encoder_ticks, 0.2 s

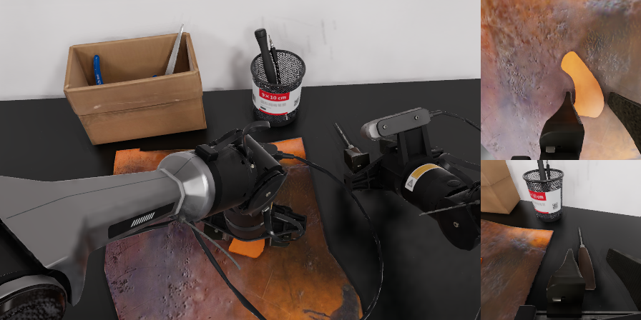R joints 16 116 -46 -4 -37 6, 458 -171 43, 82 25 -52, 29 -96 0, 55. L joints -46 123 -82 11 44 -39, 340 16 17, 21 -3 -98, -17 -99 0, 59. Camera 40 30 575, 61 -1 -79, -4 -100 -2
2232,3367,1524,1997,1632,2113,55,1529,3444,1115,2173,2553,1602,59

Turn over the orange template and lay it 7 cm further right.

2232,3367,1524,1997,1632,2113,55,1535,3451,1110,2169,2554,1600,51
